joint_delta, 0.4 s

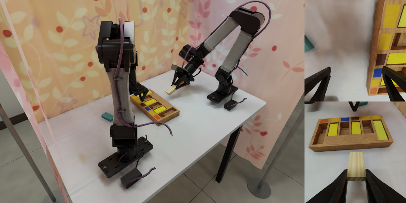R joints 14 75 21 -11 -48 -57, 183 -136 71, 9 79 -61, 99 -14 -3, 29. L joints -40 96 57 -49 3 -36, 212 122 63, -1 -6 -100, -7 -100 6, 90. Camera -397 533 608, 61 -53 -59, -66 -75 0

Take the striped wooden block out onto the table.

R489573459604454460489 L500499500500499500500
